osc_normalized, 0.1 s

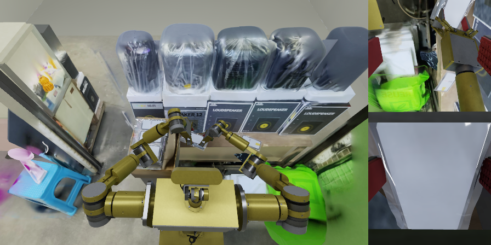R 565 -76 59, 14 31 -94, -92 39 -1, 78. L 442 6 358, 14 -26 -95, 99 -4 16, 80. Camera -128 23 1432, 53 3 -85, 2 -100 -2

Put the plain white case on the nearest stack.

[0.000, 0.000, 0.000, 0.000, 0.000, 0.000, -0.55, 0.003, 0.002, -0.002, 0.000, 0.000, 0.000, -0.99]
